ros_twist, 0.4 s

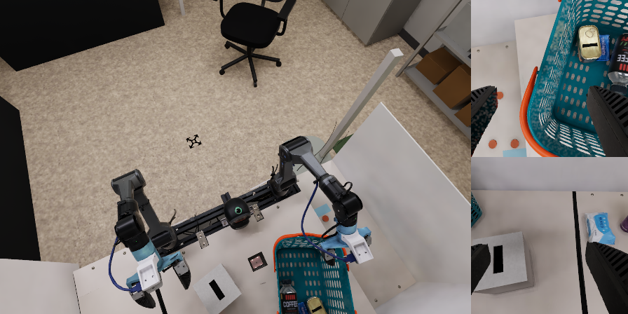R 210 -274 491, 78 4 -62, 4 -100 -1, 93. L 356 288 425, 56 -2 -83, -14 -99 -6, 87. Camera 247 -72 1352, -38 18 -91, 43 90 0

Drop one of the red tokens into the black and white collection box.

right_twist: {linear: {x: 0.000, y: 0.000, z: 0.000}, angular: {x: 0.00, y: 0.00, z: 0.00}}
right_gripper: {position: 0.093}
left_twist: {linear: {x: 0.001, y: 0.117, z: -0.009}, angular: {x: -0.02, y: 0.00, z: 0.13}}
left_gripper: {position: 0.088}
